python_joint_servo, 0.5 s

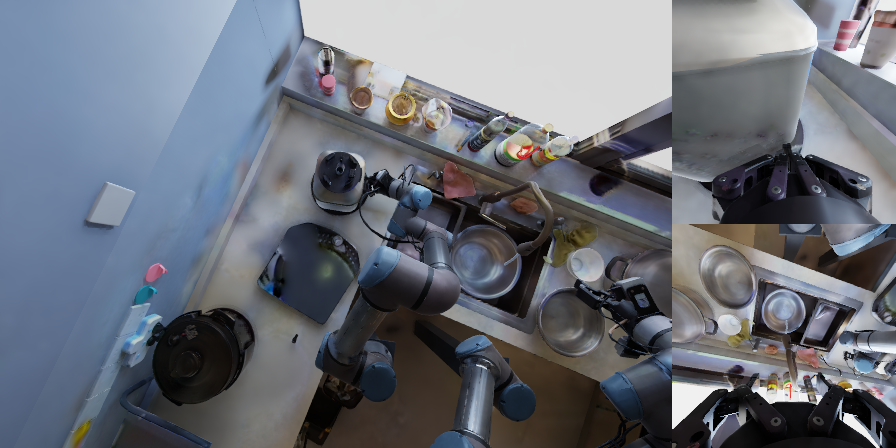R joints 44 -126 112 -96 -69 -41, 381 -278 514, 48 2 -88, 0 100 2, 87. L joints 72 -43 103 -160 -46 105, 706 312 54, 33 61 -72, 88 -48 0, 0. Camera 349 385 1358, 12 2 -99, 13 -99 -1
right.servo_j([0.776, -2.195, 1.946, -1.667, -1.209, -0.716])
right.gripper.move(0.087)
left.servo_j([1.255, -0.759, 1.799, -2.788, -0.811, 1.832])
left.gripper.move(0.000)

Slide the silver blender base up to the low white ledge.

right.gripper.move(0.088)
left.servo_j([1.288, -0.790, 1.726, -2.638, -0.806, 1.771])
